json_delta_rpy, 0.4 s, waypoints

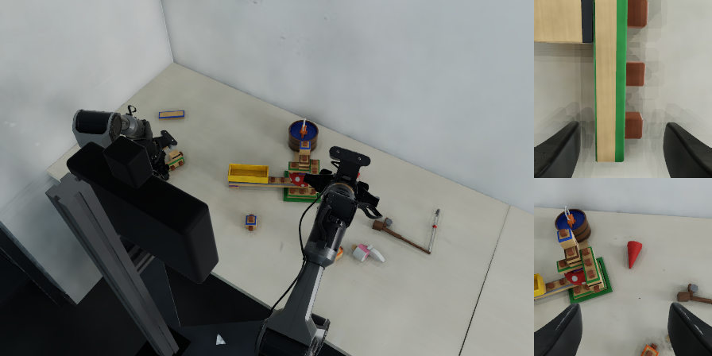R 257 -231 372, 74 22 -63, 19 -97 -11, 57. L 235 383 21, 10 -5 -99, -36 -93 1, 54. Camera -346 -411 1176, 51 33 -79, 53 -85 -1

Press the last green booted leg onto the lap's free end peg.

{"right": {"position": {"x": -0.1, "y": 0.0, "z": -0.1}, "rotation": {"roll": 0.1, "pitch": -0.1, "yaw": 0.0}, "grip": 0.59}, "left": {"position": {"x": 4.2, "y": 0.1, "z": -3.0}, "rotation": {"roll": -0.1, "pitch": -0.9, "yaw": 0.5}, "grip": 0.00}}
